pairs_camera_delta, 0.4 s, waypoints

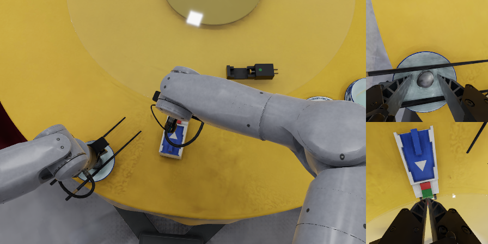R -11 -31 919, -4 10 99, -92 -40 0, 0. L -247 112 920, -1 19 98, 76 -63 13, 54. Camera 940, 0 -31 -95

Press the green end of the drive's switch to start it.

R: position x=-1 y=+3 z=+8 rotation rx=+0.0 ry=-0.1 rz=+0.0 | L: position x=+0 y=+0 z=+0 rotation rx=-0.1 ry=+0.1 rz=+0.0 grip=+1
